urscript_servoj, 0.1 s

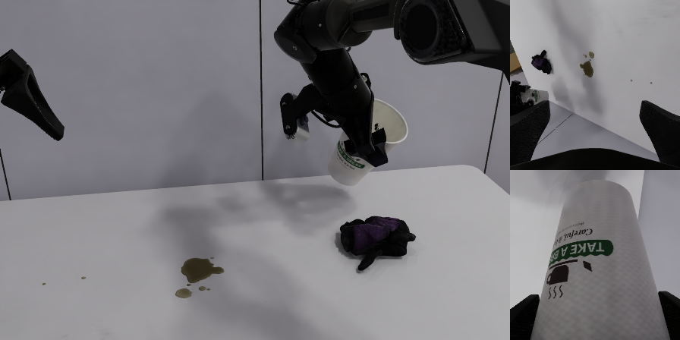R joints 15 134 -115 -41 69 -47, 522 -302 112, 28 -55 -78, 90 -13 41, 82. L joints -3 99 -72 -44 63 24, 360 156 196, 12 -61 -78, 14 79 -60, 100. Camera -265 51 457, 88 -20 -43, -22 -97 0
servoj([0.2627, 2.3354, -2.0048, -0.7228, 1.2053, -0.8212]) # right
rq_move(45) # right
servoj([-0.0538, 1.7287, -1.2512, -0.7672, 1.0916, 0.4215]) # left
rq_move(0) # left

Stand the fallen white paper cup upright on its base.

servoj([0.2223, 2.3436, -1.9902, -0.7777, 1.1845, -1.0226]) # right
rq_move(50) # right
